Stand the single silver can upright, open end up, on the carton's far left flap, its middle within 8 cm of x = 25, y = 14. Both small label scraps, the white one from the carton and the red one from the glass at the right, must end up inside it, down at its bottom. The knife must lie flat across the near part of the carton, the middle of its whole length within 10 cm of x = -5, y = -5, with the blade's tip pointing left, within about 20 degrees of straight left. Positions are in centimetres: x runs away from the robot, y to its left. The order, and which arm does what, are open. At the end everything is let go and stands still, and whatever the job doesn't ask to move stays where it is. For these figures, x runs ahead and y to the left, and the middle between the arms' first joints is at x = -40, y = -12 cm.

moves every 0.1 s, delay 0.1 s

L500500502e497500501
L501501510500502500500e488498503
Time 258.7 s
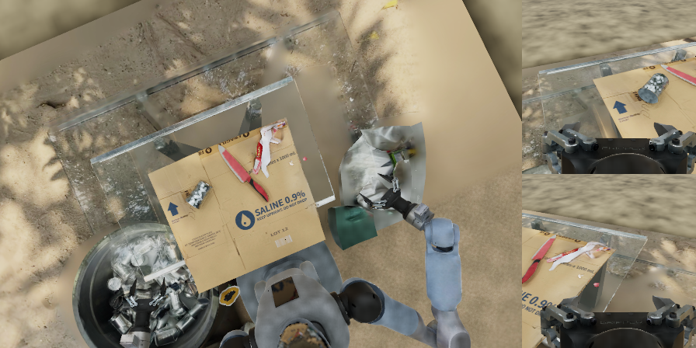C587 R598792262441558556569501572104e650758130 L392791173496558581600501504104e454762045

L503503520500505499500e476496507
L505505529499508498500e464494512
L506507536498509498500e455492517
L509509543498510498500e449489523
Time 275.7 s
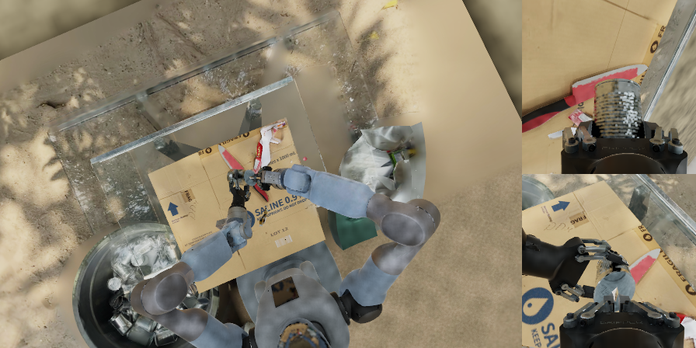C587 R486808266448585506510499599008e591686236 L475822270503566575445439556070e427699185

R493510501
R492510500
R493510500
R493510500
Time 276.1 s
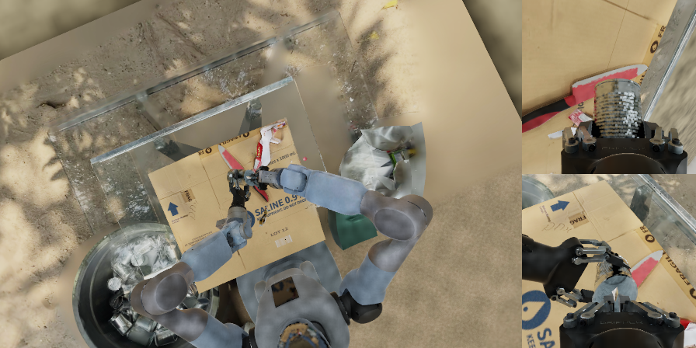C587 R483812266448585506509499600008e588689238 L475822270503566575445439556070e427699185

R492510501
R492510500
R492510500
R495507500500500500514
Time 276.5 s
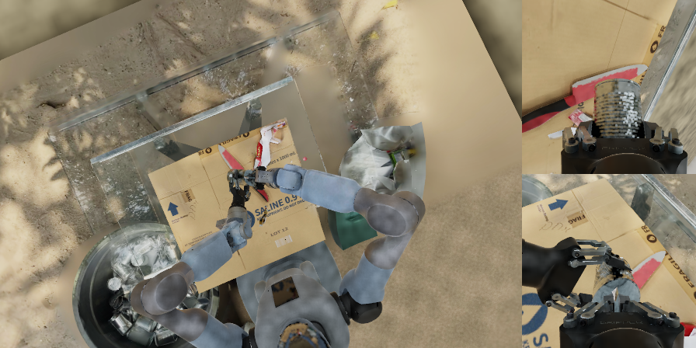C587 R481816266448585506509499600008e584691240 L475822270503566575445439556070e427699185

R498503500500500500512
R499500500500500500509
hold
hold
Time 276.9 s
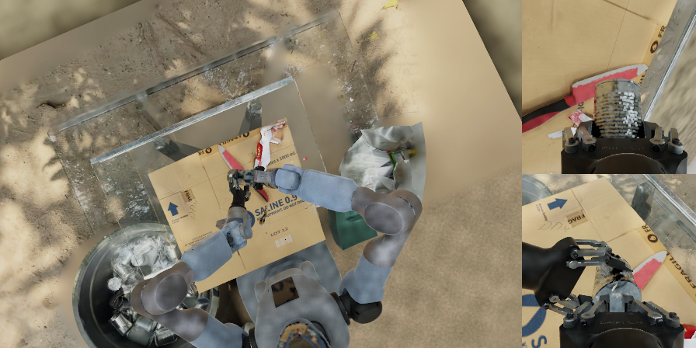C587 R480817266448585506509499600018e583691241 L475822270503566575445439556070e427699185

hold
hold
R504496500
R507492500
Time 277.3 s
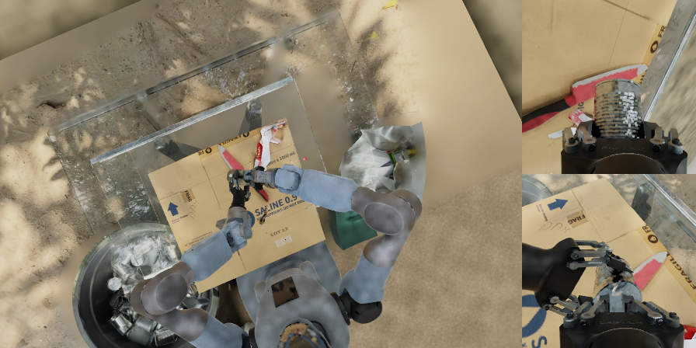C587 R480817266448585506509499600018e584691241 L475822270503566575445439556070e427699185

R509489500
R510489499
R510489499
R509489499
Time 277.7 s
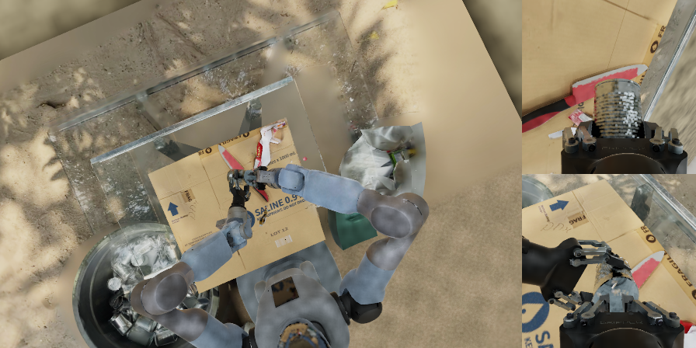C587 R483813266448585506509499600018e587689239 L475822270503566575445439556070e427699185

R510489499
R510489499e515498494
R510489499500500500514e515498495
R508489498500500500514
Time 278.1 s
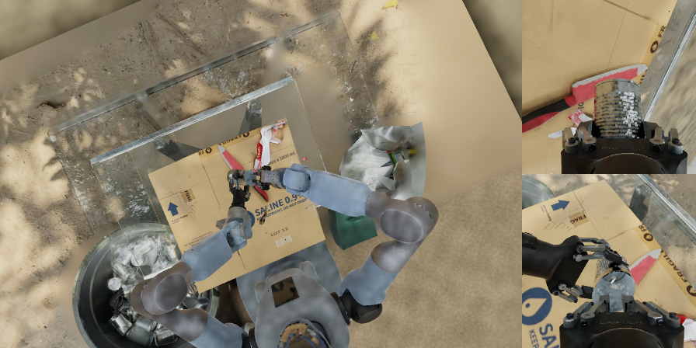C587 R487809266448585506510499600020e592687236 L475822270503566575445439556070e427699185

R508488498500500500510
R509489499
R506494500
R503498500
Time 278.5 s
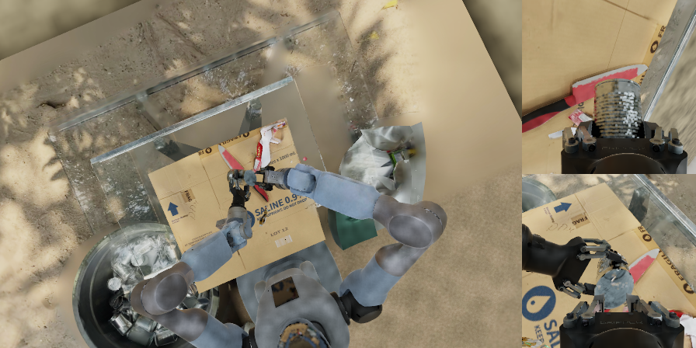C587 R489805266448585506510499600032e596686234 L475822270503566575445439556070e427699185

R502500499
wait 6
R508505511500501501500e505504502
R530522539501503503500e514515507
R566547565502505503500e525528511
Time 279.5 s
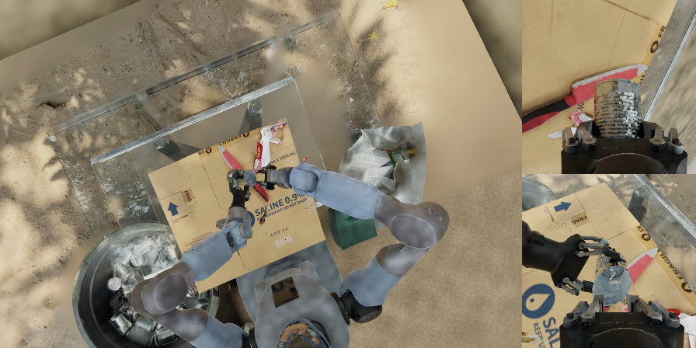C587 R492806269446584506509499600032e599688234 L475822270503566575445439556070e427699185

R604572568501505500500e532537512
R626583547499503496500e533538509
R623577521497500493500e528533505
R587552504497499494500e518522502
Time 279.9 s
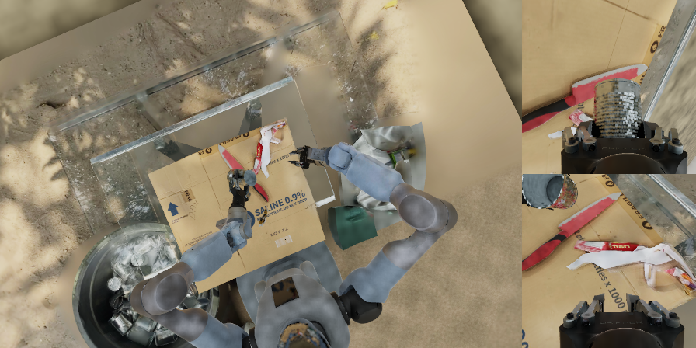C587 R533833289447585508511498599032e610700238 L475822270503566575445439556070e427699185

R537521501e507509501
R506504502
hold
hold
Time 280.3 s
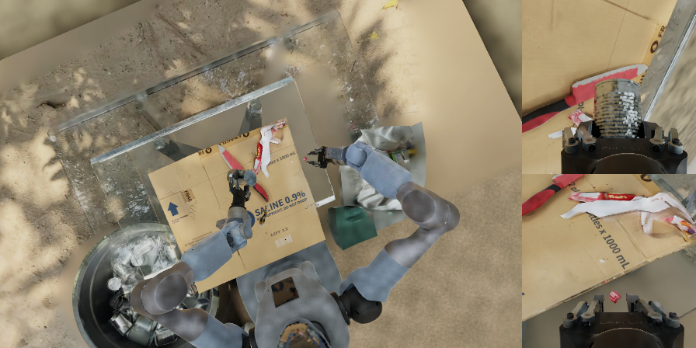C587 R548842290451587506511499599032e614705238 L475822270503566575445439556070e427699185

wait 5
R500504500
R500508500
R500510500
R500510500
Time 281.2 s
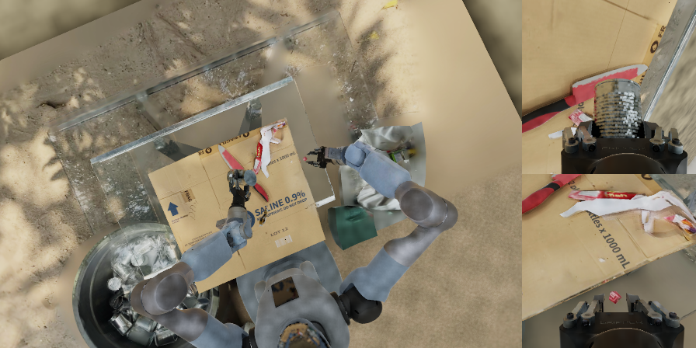C587 R548844290450587506511500599032e613706239 L475822270503566575445439556070e427699185

R499509500
R500510500
R500509501
R501508501
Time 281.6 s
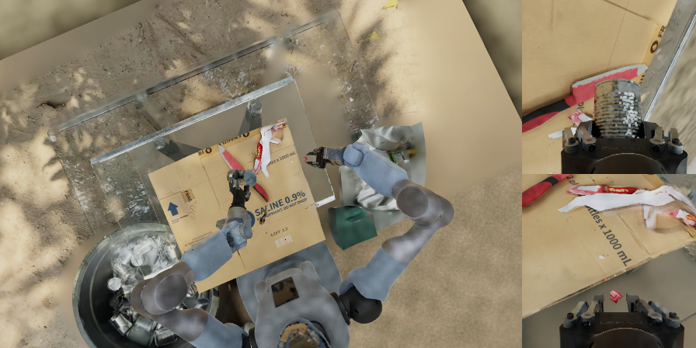C587 R548848289450587506511500599032e612708241 L475822270503566575445439556070e427699185

R500505501
R500504501
R500503501
R500503500
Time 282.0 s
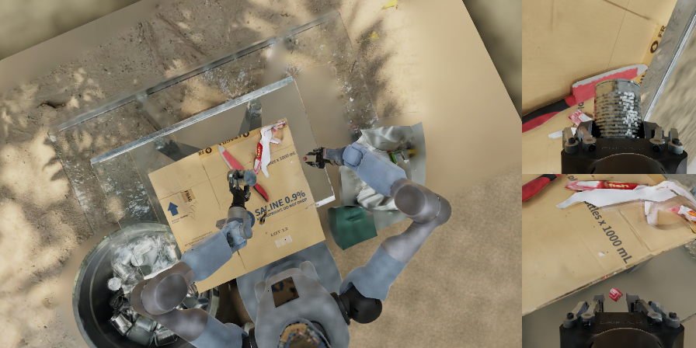C587 R548850290451587506511500599032e611710242 L475822270503566575445439556070e427699185

R500502500500500500494
R500502500500500500494
R501502500500500500487
R501502499500500500490
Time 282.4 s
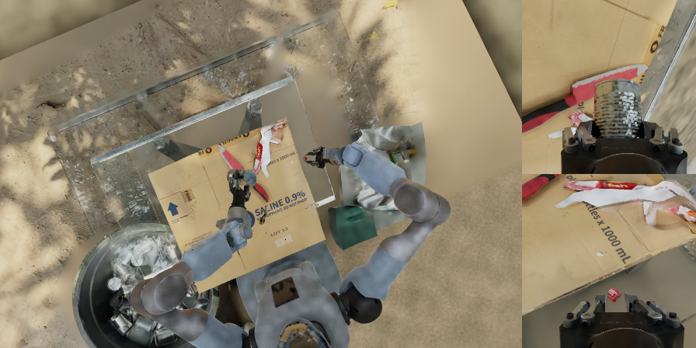C587 R548850290450586506511499599026e611710242 L475822270503566575445439556070e427699185

R501502498500500500477
R501502498500500500480
R501502498500500500481
R501502498499500500481
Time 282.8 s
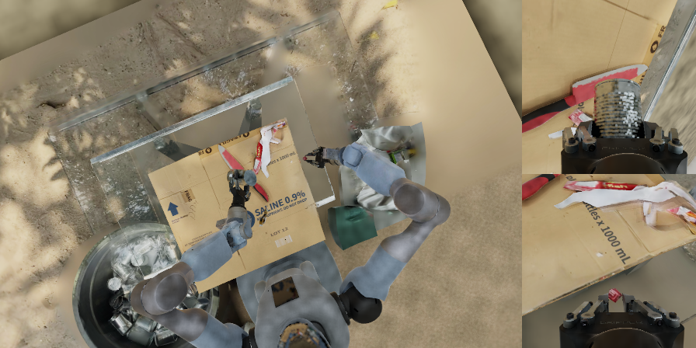C587 R547850290450586506511499599021e611710242 L475822270503566575445439556070e427699185

R501502498499500499481
R501496499
R501491499
R501486499
R499484502
